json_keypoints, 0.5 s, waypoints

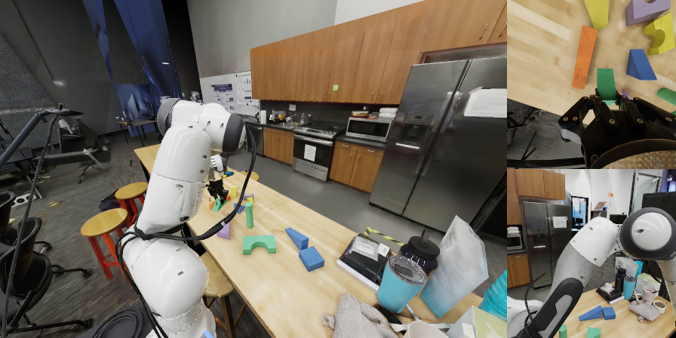R 491 297 84, 2 1 -100, 7 -100 -1, 35. Camera -103 -315 688, 77 47 -44, 50 -86 -5
{"arm": {"points": [488.6, 296.2, 203.8, 488.6, 324.8, 84.0, 492.5, 269.8, 83.6]}}

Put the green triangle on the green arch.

{"arm": {"points": [479.1, 271.6, 284.3, 480.4, 281.7, 164.3, 477.7, 261.5, 164.3]}}
